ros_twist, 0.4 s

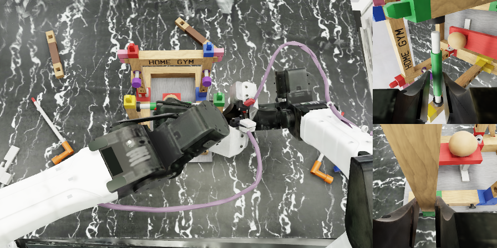R 313 -93 95, -4 96 -27, 100 4 -4, 20. L 302 -3 226, 70 -20 -68, -70 -4 -71, 14. Camera 61 -27 803, 34 0 -94, 4 -100 2

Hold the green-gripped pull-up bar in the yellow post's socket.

right_twist: {linear: {x: 0.000, y: 0.001, z: 0.001}, angular: {x: 0.00, y: 0.00, z: 0.00}}
right_gripper: {position: 0.008}
left_twist: {linear: {x: 0.000, y: 0.001, z: -0.001}, angular: {x: 0.00, y: 0.00, z: 0.00}}
left_gripper: {position: 0.000}
